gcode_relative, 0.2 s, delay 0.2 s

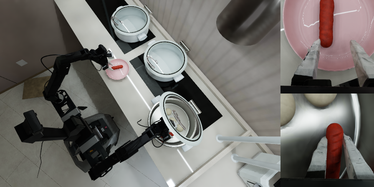R 544 -453 61, 45 -53 -72, -36 -84 40, 27. L 512 224 59, 43 -28 -86, -39 -91 10, 47. Camera 371 -336 1009, 19 24 -95, 79 -61 0

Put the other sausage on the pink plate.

T1 G91 G1 X-0.1 Y3.5 Z17.9 A1.7 B-2.9 C0.5 S15.5
T2 G91 G1 X-4.8 Y-8.9 Z11.4 A-4.2 B1.4 C1.0 S47.6
